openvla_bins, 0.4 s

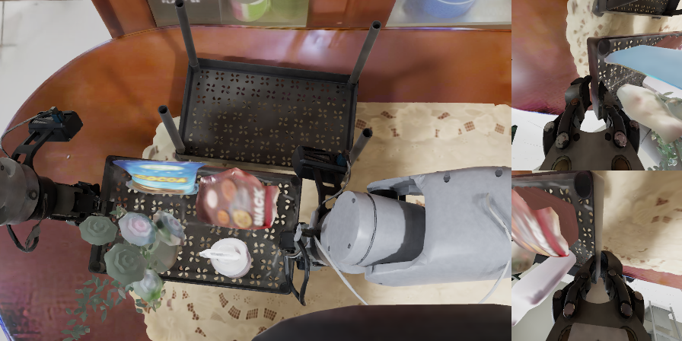R 55 108 926, -33 16 93, 94 17 30, 8. L -220 52 943, 47 15 87, 88 1 -47, 10. Camera 1094, 0 -21 -98

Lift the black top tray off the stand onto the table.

128 139 175 128 128 128 0 128 139 174 128 128 128 0
